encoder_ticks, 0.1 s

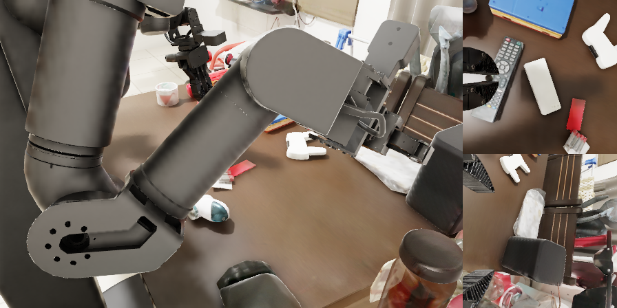R joints 22 -12 -30 -153 1 72 45, 374 -329 273, 78 23 -58, 26 -96 -3, 105. L joints 3 52 -25 -136 -29 71 -68, 319 256 129, 17 -18 -97, -92 -39 -8, 10. Camera -109 -639 598, 41 71 -56, 86 -50 -1
2298,1915,1709,307,2056,2866,2565,105,2080,2641,1760,499,1713,2854,1269,10

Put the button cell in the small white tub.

2298,1915,1709,307,2056,2866,2565,105,2219,2636,1933,496,1773,2798,1308,0
